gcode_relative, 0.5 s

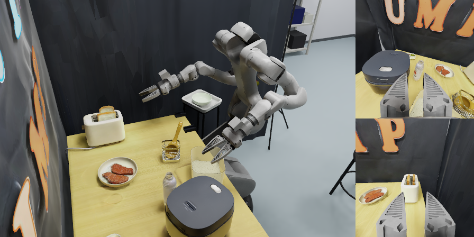R 482 -262 235, 93 -4 -35, -4 -100 -1, 73. L 344 384 251, 87 14 -47, 24 -96 16, 54. Camera 813 1248 1123, -29 -77 -56, -94 35 0

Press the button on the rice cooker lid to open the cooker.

T1 G91 G1 X115.6 Y0.2 Z-16.4 A-0.1 B0.1 C-0.8 S35.9
T2 G91 G1 X-4.5 Y109.6 Z1.2 A6.3 B6.8 C4.9 S3.5
